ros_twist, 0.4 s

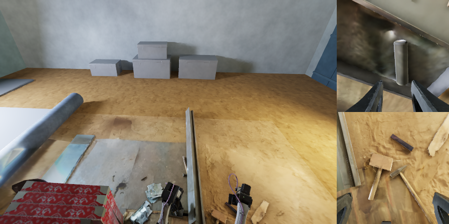R 277 -270 431, 46 0 -89, 0 -100 0, 90. L 263 187 62, -6 1 -100, 55 -83 -4, 30. Camera -512 7 1625, 81 26 -53, 30 -95 0

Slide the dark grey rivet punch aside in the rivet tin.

right_twist: {linear: {x: 0.000, y: 0.000, z: 0.000}, angular: {x: 0.00, y: 0.00, z: 0.00}}
right_gripper: {position: 0.090}
left_twist: {linear: {x: 0.003, y: -0.001, z: -0.005}, angular: {x: 0.00, y: -0.02, z: 0.01}}
left_gripper: {position: 0.031}
